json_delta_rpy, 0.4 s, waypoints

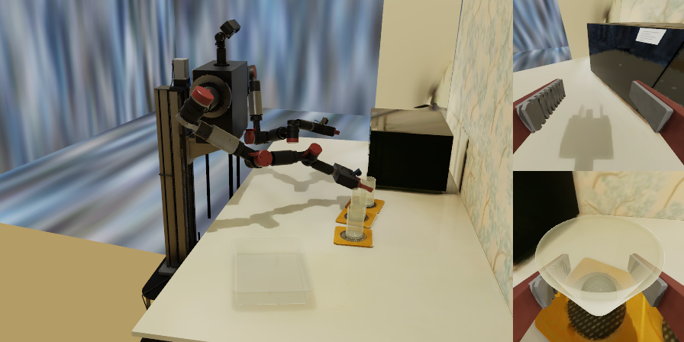R 678 29 92, 89 19 -41, 21 -98 0, 62. L 497 327 248, 54 78 -31, 82 -57 -1, 70. Base. Head 0 48. Camera 591 -2022 890, -18 92 -34, 98 19 0

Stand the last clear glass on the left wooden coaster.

{"right": {"position": {"x": 0.4, "y": 0.9, "z": 1.5}, "rotation": {"roll": 0.2, "pitch": 0.2, "yaw": 0.1}, "grip": 1.00}, "left": {"position": {"x": 0.2, "y": 0.0, "z": -0.4}, "rotation": {"roll": -0.2, "pitch": 0.1, "yaw": 0.0}}, "base": {"forward": 0.2, "left": -0.5, "turn_left": -0.1}, "head": {"pan": 0.0, "tilt": -0.1}}
